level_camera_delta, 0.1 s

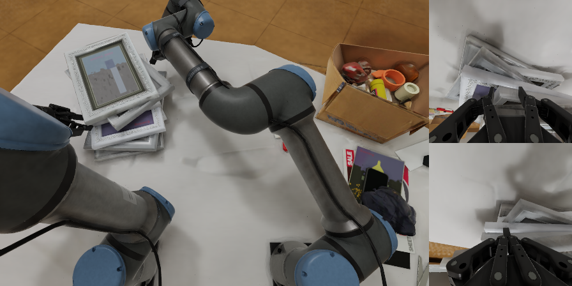R -259 645 671, -56 79 -23, 38 -1 -93, 0. L -461 640 372, 42 83 37, -67 0 74, 51. Camera 754, 0 91 42, 100 0 0

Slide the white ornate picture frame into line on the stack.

R515488499501503499540 L489491498500503501499
